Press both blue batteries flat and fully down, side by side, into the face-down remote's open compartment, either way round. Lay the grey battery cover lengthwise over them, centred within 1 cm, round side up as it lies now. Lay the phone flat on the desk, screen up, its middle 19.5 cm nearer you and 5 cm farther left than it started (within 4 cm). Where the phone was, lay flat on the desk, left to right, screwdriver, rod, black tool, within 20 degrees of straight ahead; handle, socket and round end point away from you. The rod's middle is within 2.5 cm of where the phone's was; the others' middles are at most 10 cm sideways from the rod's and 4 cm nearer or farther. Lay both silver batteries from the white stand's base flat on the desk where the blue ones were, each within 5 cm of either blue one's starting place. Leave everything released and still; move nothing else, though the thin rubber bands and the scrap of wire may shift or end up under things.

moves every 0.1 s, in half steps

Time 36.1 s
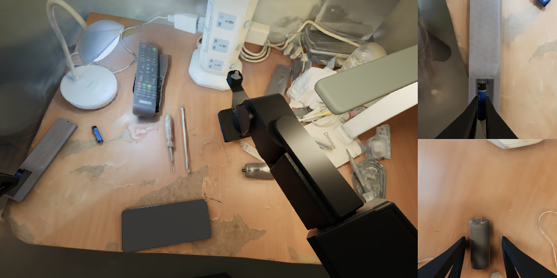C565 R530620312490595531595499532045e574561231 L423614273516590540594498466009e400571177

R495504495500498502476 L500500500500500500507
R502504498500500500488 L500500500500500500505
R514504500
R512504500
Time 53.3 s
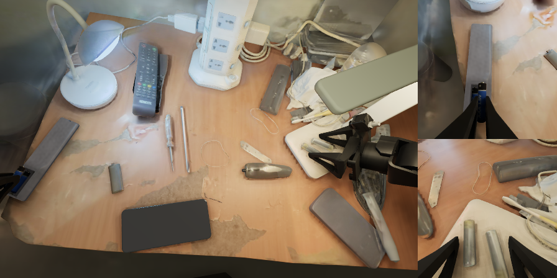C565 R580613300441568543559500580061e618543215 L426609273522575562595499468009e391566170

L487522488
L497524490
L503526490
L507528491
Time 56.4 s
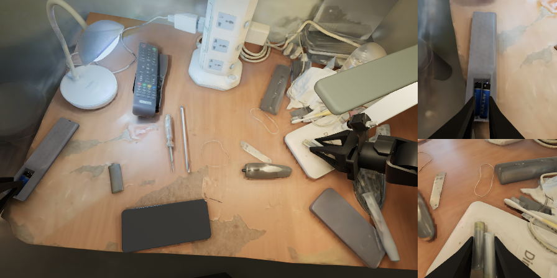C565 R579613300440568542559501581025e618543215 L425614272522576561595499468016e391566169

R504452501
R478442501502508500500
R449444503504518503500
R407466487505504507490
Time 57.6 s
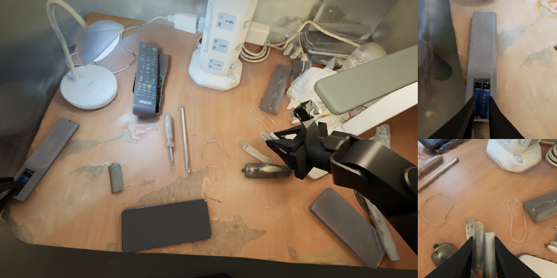C565 R547606299450570552572500570025e613554212 L425614272522576561595499468016e391566169

R408494493503502506500
R410492492501500504490
R410490492501500504490
R408492492501500504504
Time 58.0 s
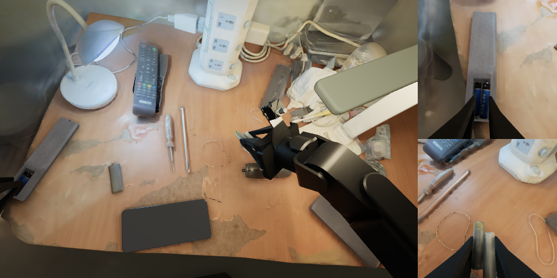C565 R532606299451569554574500567025e605561214 L425614272522576561595499468016e391566169

R409494490501500504500
R408494492
R410494492501500504490
R412494492502502502490e440532510
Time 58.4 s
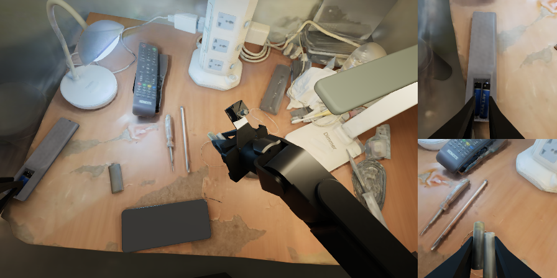C565 R517607298453569555576500565025e595566217 L425614272522576561595499468016e391566169

R412492492502502502504
R412490494501502506500
R418494495501502504490
R422500495500504502490
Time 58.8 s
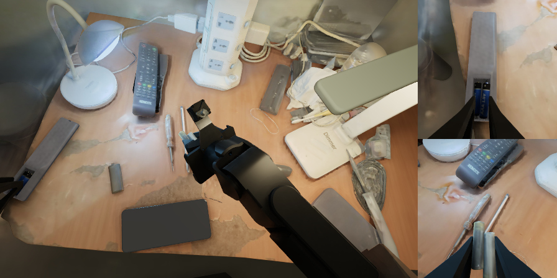C565 R502607297454568557578501562025e583570219 L425614272522576561595499468016e391566169

R420498495
R415494499502502502504
R419492501
R420496497500502502490
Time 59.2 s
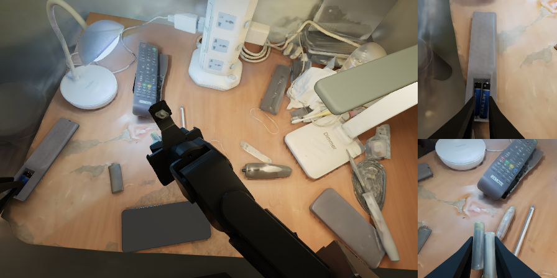C565 R489608296455568558579501561025e572572221 L425614272522576561595499468016e391566169

R421496499500504502490
R421494499500504502490
R419494499502504500490
R421496499502504500504e421498503
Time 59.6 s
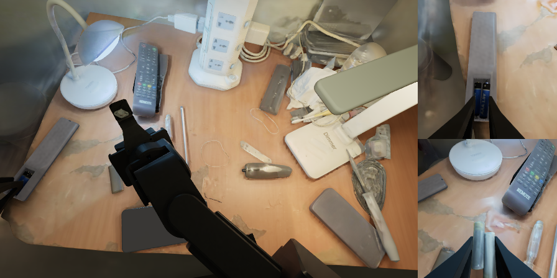C565 R475608295457568559582501557025e559572223 L425614272522576561595499468016e391566169

R420498497
R423498500497506504490 L502500502490502503500
R437496505500506500490 L502500502483502506500
R453496504 L505492511489502505500
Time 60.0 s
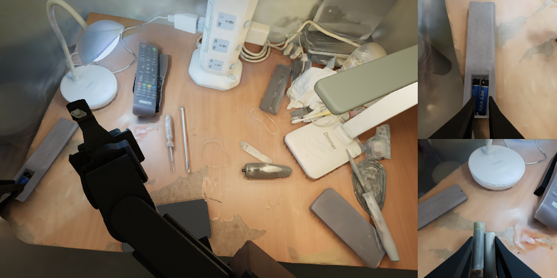C565 R459609294459568560583502555025e543571223 L425615271521581555594499467016e392565171

R473510508 L502494514492500503500
R486522512 L496492516492500503500
R488526511 L491486521494498503500
R485518508 L491484519495498503500
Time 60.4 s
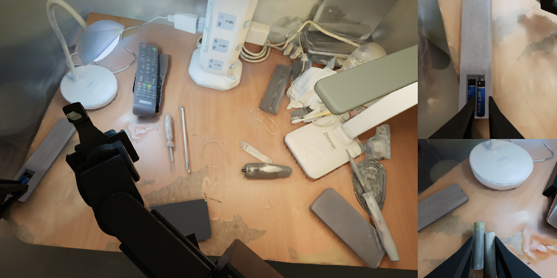C565 R457614296460568561584500555025e539569224 L426615271519585549594498466016e392565174

R483508506 L494488517495498503500
R487506506e486482512 L494490515494500503500
R489506505e490482513 L494488517494500503500
R495506507 L491486519494498503500
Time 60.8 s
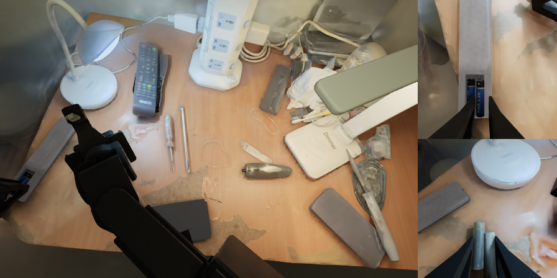C565 R455617297460568561584500555025e536567225 L426615271517588543594498466016e393564176

R493508505 L493486519494498503500
R490506501 L494486517495498503500
R486496500 L494486517
R488492500499502504504 L492488515
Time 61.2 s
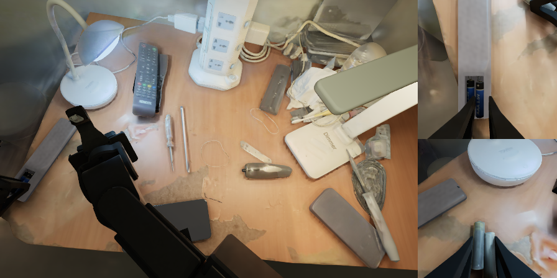C565 R456619297460568561584500555025e535566225 L427615271516590540594499466016e394564178

R490492501 L492488515
R488492498499500504490 L492488515
R488492498 L490488515
R490492499 L494490511
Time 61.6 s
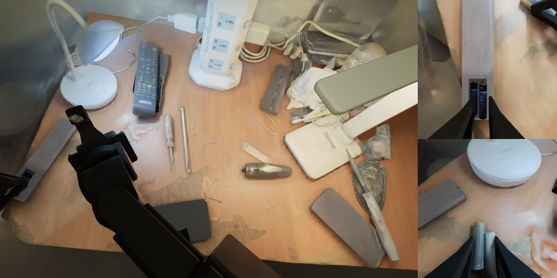C565 R455619297460568561584500554025e535566225 L426614273515590541594499466016e393563179

R492492499 L497496506
R494494499
R496494501500500502504
R498496502
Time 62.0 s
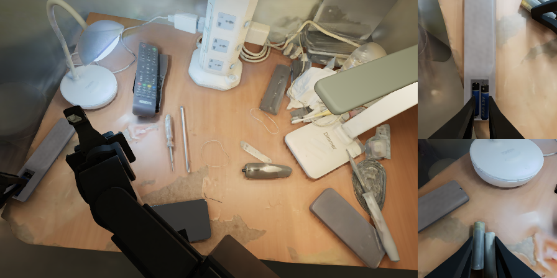C565 R454618297460568561584501554025e535566225 L426614273515590541594499466016e393563179

R498496502500500500490
hold
hold
hold
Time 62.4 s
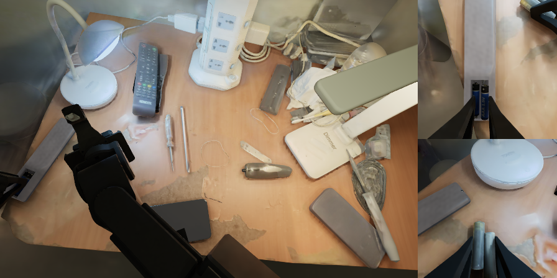C565 R454618297459568561584501554025e534566225 L426614273515590541594499466016e393563179

hold
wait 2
R500500500500500500527 L500500500500500500490
R502500500500500500527 L500500500500500500490
R502476500500500500518
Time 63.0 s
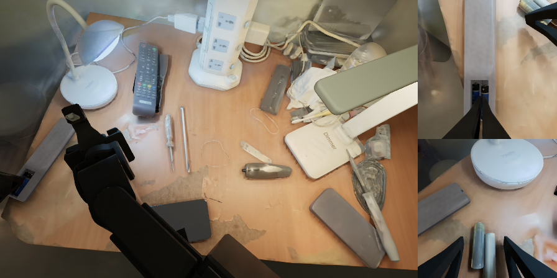C565 R454618297460569560584501554050e535566225 L426614273515590541594499466001e393563179

R502454500 L500500500500500500505
R520440501505492497500 L500500500500500500505
R556452502504486488500
R584476503504484482500
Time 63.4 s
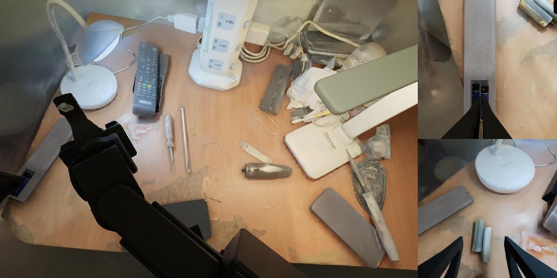C565 R457609295459571557581500558051e541566227 L426614273515590541594499466003e393563179

R585492501503482480500e590488522
R574496492503480480500e580484519 L502502498
R570492491503478480500 L505506497
R574496490501480480500 L505506497
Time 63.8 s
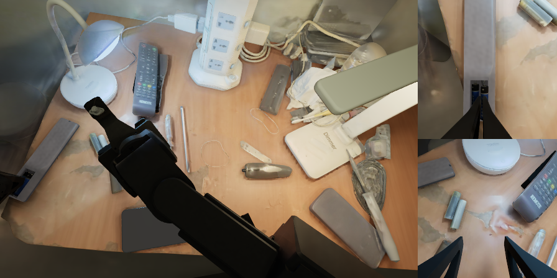C565 R474609294463578551570488570051e559563231 L426614273515590541594499467003e394563179

R578498492499482480500 L503506494
R578498490499480480500 L499514490
R578498492501480480500 L500522484
R578500490499482480500 L501530480
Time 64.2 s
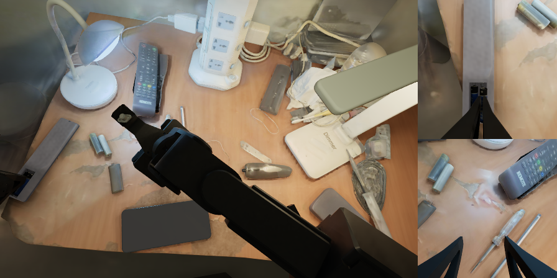C565 R489608292468584544557480579051e571559233 L427614274516589542594499466003e394563179

R578502488497482479500 L500540474
R576500490499480480500 L498546467494498501500
R580500491499482480500e557480494 L497552463492498501500
R580502489499482480500e556482491 L501546466492500501500
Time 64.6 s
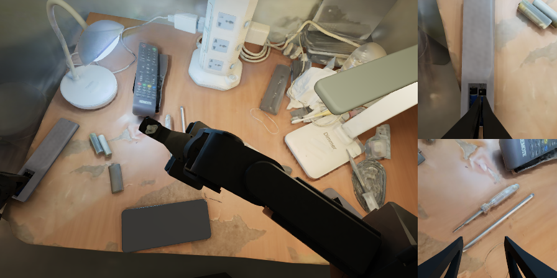C565 R501608290474589538543475587051e581554233 L427615274516588544594499467003e394564178

R578500490499484480500 L499546466492500501500
R584500493499482478500 L499544466490500501500
R581498495501482480500 L497544463490500503500
R584502493499484478500 L497524477490500503500
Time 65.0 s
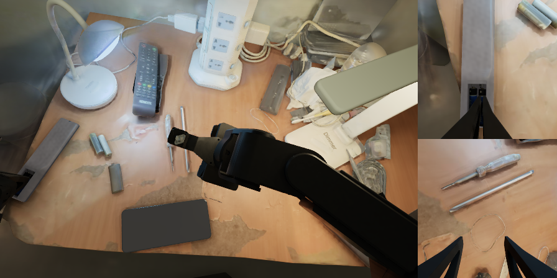C565 R515608289481592535528471592051e590549232 L427615274516588545594499467003e394564178

R583506487497482477500 L497504492490500503500
R580502489497482479500 L497484494492500501500
R578500490499484480500 L498470500
R553502495500490486500 L497468504
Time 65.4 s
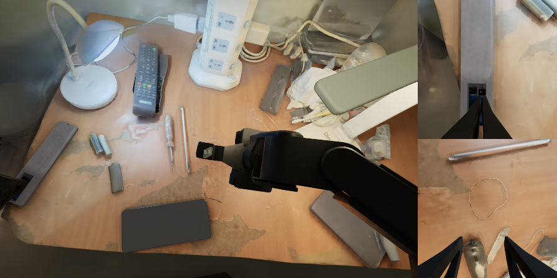C565 R531608287491595530510471595051e598542232 L427615272515591538594498467003e394564179

R544504492500490488500 L512470504
R544504492500490488500 L518470502506500499500
R549502495500492488500 L522472501506502499500
R547502498500494488500 L520478499506504499500
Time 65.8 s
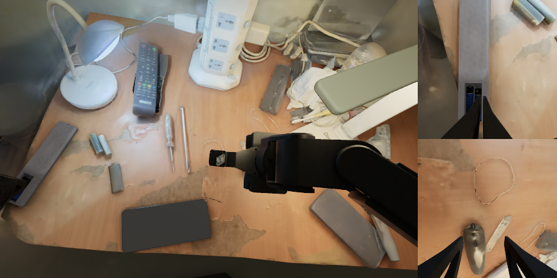C565 R537608286495596529502471596051e601540231 L429613271515591539595498468003e394564179

R531502498501496492500e513500492 L514484498
R523510497495496491500e503504496 L515488494
R521516497491500493500 L517490492
R521524497489502492500 L521488493
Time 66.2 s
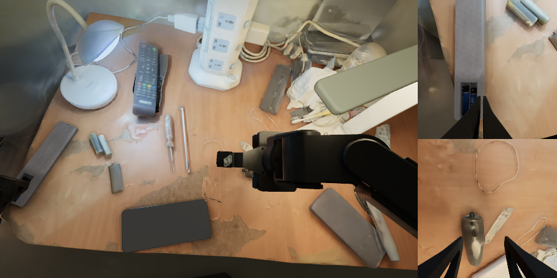C565 R541609286499597526498474597051e601539231 L430612271515591539595498468003e394564179

R511524493487500494500 L523486495
R509522495487498494500 L525486495
R510518499489500494500 L523490493
R510512501495502495500 L517492494
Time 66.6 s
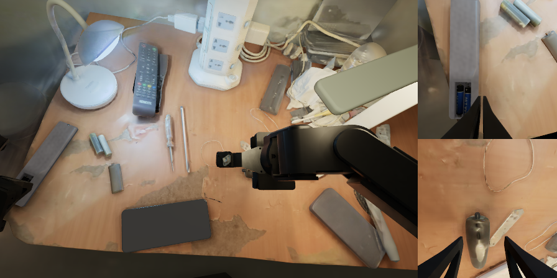C565 R542612285501598518497482598051e599539233 L432611270515591540595498468003e395565178

R508508499 L513492496
R506506497 L510492497
R505506497 L510492499
R505506497 L506494499
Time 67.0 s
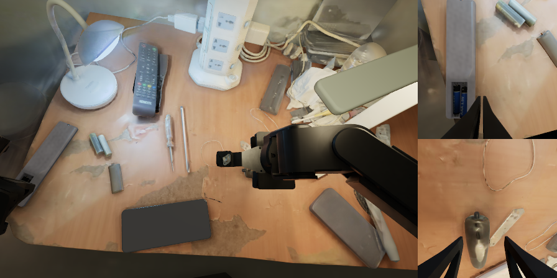C565 R542612285502598518497482598051e599539233 L433611269516590540594498467003e395565178

R505506497 L504496501
R505504497
R504504499
R504504499
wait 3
L482502498
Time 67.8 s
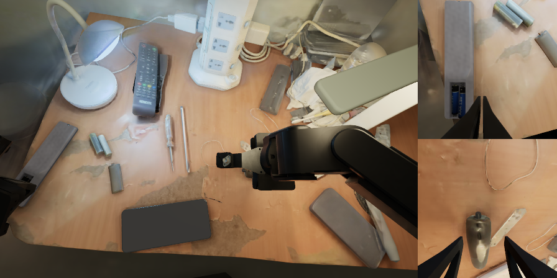C565 R542612285502598518496482598051e598539233 L434610269516590540594498466003e394565178

R502500500 L462504495
L445508492
L426512492497492504500
L438522494495492503500
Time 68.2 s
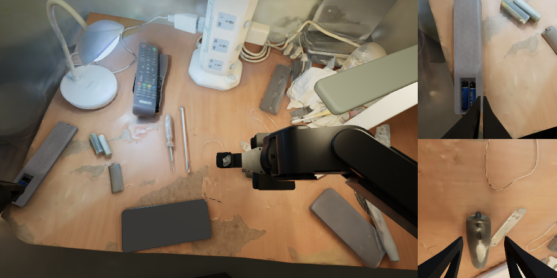C565 R542612285503598518496482598051e598539233 L430610269517589542594499465003e392564176

L460526495496494501500
L476520497496494499500
L480514495
L482516496
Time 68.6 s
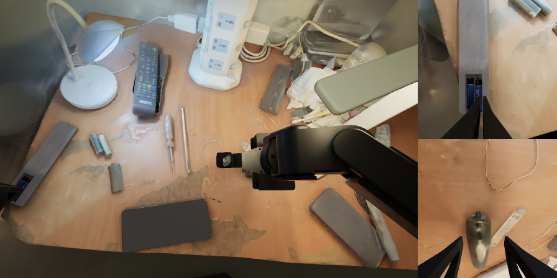C565 R542612285503598518496482598051e598539233 L427613268516590541594499466003e392564175

L483524492
L482532487
L484532488
L482532487
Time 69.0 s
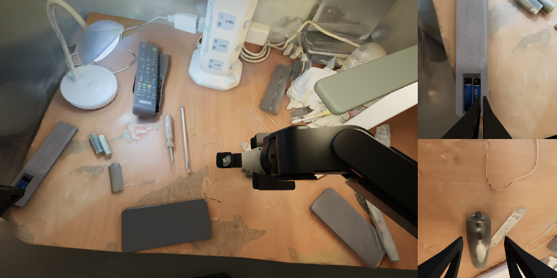C565 R542612285503598518496482598051e598539233 L427615268517589543594498466003e392564174

L480538485495498503500
R498502498497502492500 L478544481494496503500
R498506498495504481500 L479548477492496503500
R486508498491502481500 L477548477490496503500
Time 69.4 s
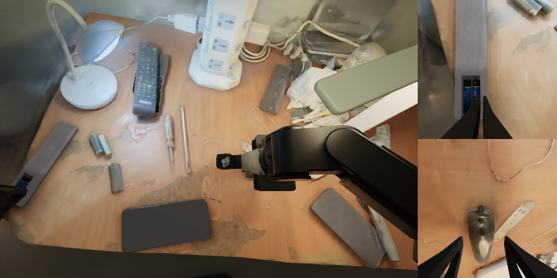C565 R544614284513598514497486599051e596539234 L428616268518587545594499465003e392565173

R478502501492502483500 L475544476487494504500
R487508504490502485500 L475544476487494504500
R496514501487502488500 L475544476487494504500
R499512504491502493500e467480520 L475544476487494504500
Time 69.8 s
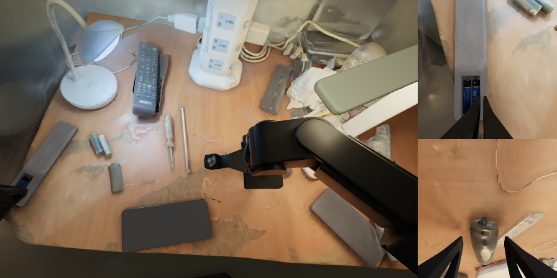C565 R542616283523597506497494600051e588539238 L428616268518587545594499465004e392565173

R495508503494502497500e473476519 L475538478487494504500
R503504508495500493500 L476534483487496504500
R495510503492500497500 L476528487489496505500
R492514501492500499500 L475522491489494505500
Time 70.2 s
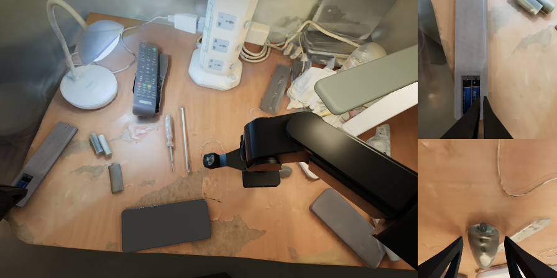C565 R543619284526597502497499600051e584537240 L428616268517588545594499465004e392565173

R492508501494500499500 L475522491490496503500
R496502501e485486510 L477522491492496503500
R494498501e491486509 L477522493492494503500
R495496503 L477522493492496503500
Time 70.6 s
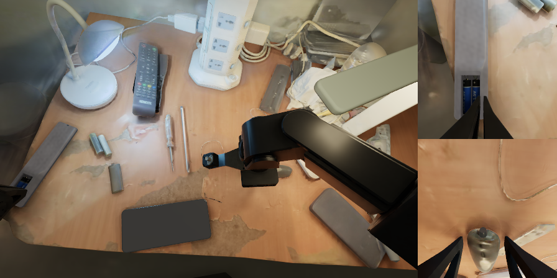C565 R543620284526596500497501600051e581535242 L427616268517588544594499465004e392565174

R494498501 L477522493492496503500
R494498501 L477522493492496503500
R494498499 L479522493494496503500
R496498499 L479520493494496503500
R496498499 L481522493494496503500
L483520494494496503500
L481520493494496503500
L481520493494496503500
L481520493494496503500
L481522493494496503500
L481522493494496503500
L481520493494496503500
L479520493494496503500
L481522493494496503500
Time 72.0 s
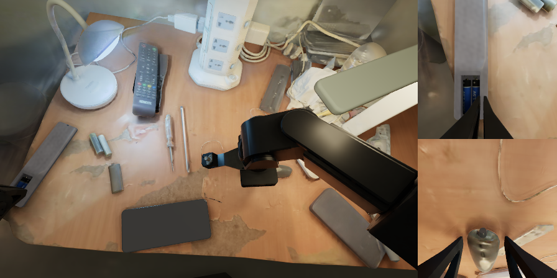C565 R543619284526596500497501600051e581535242 L427616268518588543594498465004e392565174

R498500500500500500461 L481520493494496503505
R500500500500500500461 L481520493494496503505
R500500500500500500476 L483520494494496503500
R500500500500500500477 L485516494495496503500
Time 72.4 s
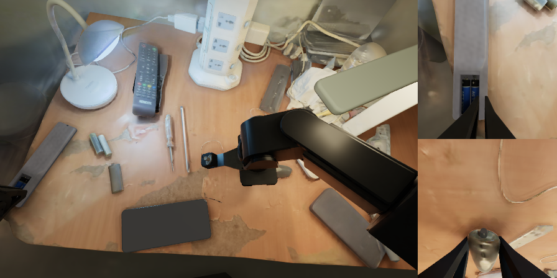C565 R543619284526597500497501600035e582535242 L427616268517589543594498466007e392565174

R490480497514500504477e524480499 L483516494495496503500
R481460491525500509477e550476491 L487516494
R472460480525482511490 L489516494
R466478481523472511490 L489516494
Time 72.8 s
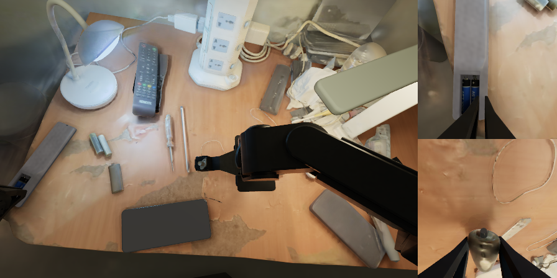C565 R537613283519597517493484598035e587532241 L427616268517589543594498466007e392565174

R449488475520468515490 L487516494
R447488477520468515490 L487516494
R455492472518470513490 L487516494
R461492475519472511490 L487516494
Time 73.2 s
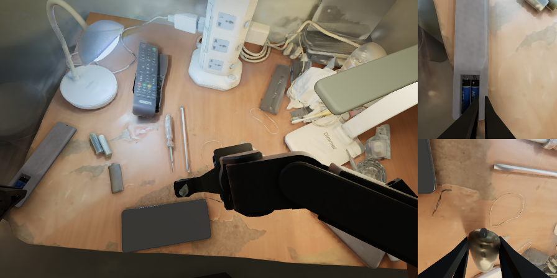C565 R524609280503594535473467591035e589533240 L427616268517589543594498466007e392565174

R459494474519472511490 L498508498498500500500
R457494476520472513490 L508498499500504498500
R467500473515470506490 L506484501
R479504477512468498490 L502468502
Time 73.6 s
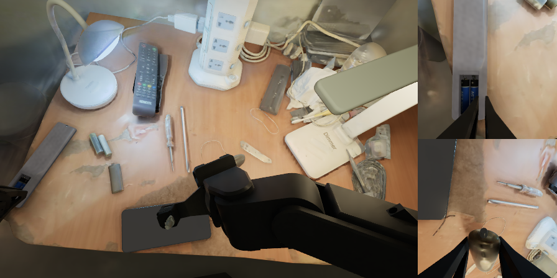C565 R514607277487588546458453577035e590533239 L427616267518589541594497466007e392565174

R493504491512468489490 L509448507
R498504498510468483490 L510430514506502499500
R501496510513468482490 L539438524508490499500
R493498505510466483490 L562448533506476501500
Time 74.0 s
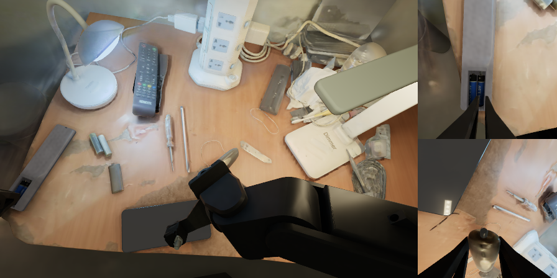C565 R513608276484586549436454561035e588530241 L427613266511592538597499476007e394565175

R494500503511468481490e483486510 L599460532505476497500
R498504502511468479490e483486510 L612464534505478495500
R494504503508468483490 L601468528503478494500
R497500506509468481490 L591468529503476496500
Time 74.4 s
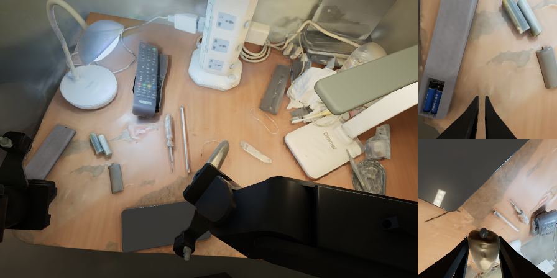C565 R512608276484585550418460541035e583526243 L443613269502593535600498499007e407574183

R499498508511468479490 L591468529502476498500
R497500504511468481490 L591470531503476496500
R498502500506480489490 L559474526503488496500e533486551
R500502500506484489490 L541482522500490500500e520478549
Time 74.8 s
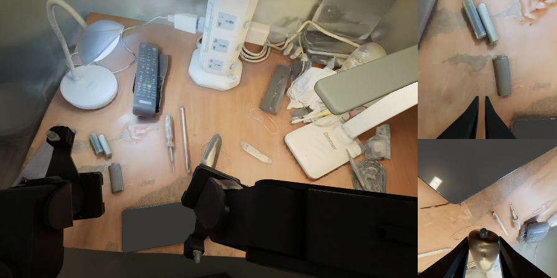C565 R512608277483584551408468523035e579521246 L459612270499594533599496514007e420577191

R501502504506482489490 L519480523501482506500
R497500504506482489490 L535482523500484500500
R499498506507486491490 L548484519502492498500
R500500502505486493490 L530488520504496501500e513478536
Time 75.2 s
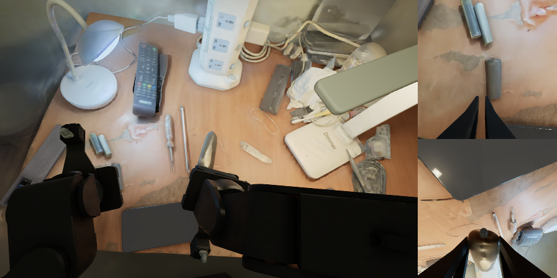C565 R511608277483584552404474512035e576519247 L465612271495595530597497525007e425576197

R502502502505488493490 L511492522502494500500e499472534
R501500504505490493490 L498488526503496505500
R497500504505490495490 L499490524504496503500
R497498504505490495490 L506494517504496501500
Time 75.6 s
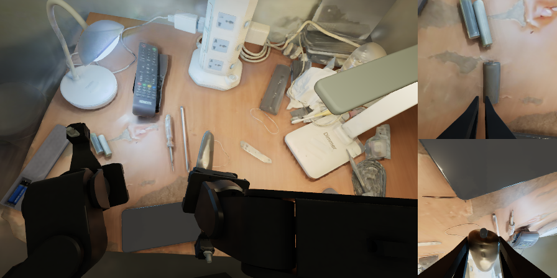C565 R511609277483584552403477505035e575517247 L465615273492595529596499529007e426573200

R502500502503490492490 L516492518504496499500
R499500504505490493490e500506500 L518492517e506478527
R499498504505494497490e504510499 L510490515e496476526
L495476522505502507500
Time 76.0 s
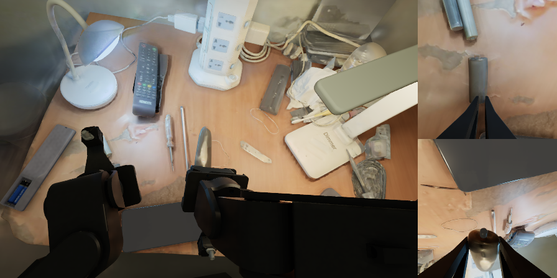C565 R511607278483583554402481499035e574517247 L470617273494596528595497530007e428572202

R505508495 L489476521506498503500
R505508497 L491480519506500503500
R505508497 L494482515
R502504498 L494482515
